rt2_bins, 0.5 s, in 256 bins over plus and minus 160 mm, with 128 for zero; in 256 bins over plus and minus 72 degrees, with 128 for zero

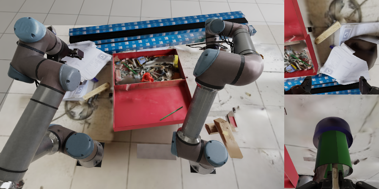R 515 -406 167, -71 -17 -69, 22 -98 1, 14. L 371 388 410, 46 2 -89, -1 100 2, 88. Camera -168 24 1023, 50 2 -87, 5 -100 1

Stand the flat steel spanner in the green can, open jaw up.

0 128 128 127 128 128 128 177 128 128 128 128 128 128 0
